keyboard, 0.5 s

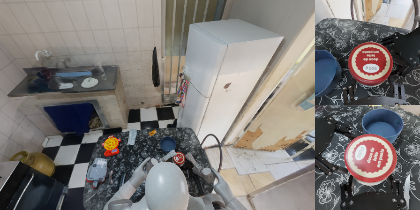R 192 1150 440, -54 62 57, 72 -1 70, 71. L 117 1128 449, 69 62 37, 46 1 -89, 71. Camera 1257, -1 71 70, 100 2 0

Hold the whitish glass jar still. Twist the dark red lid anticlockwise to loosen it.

R> d10 f1 s2 e2 L> a11 f4 q2 x1
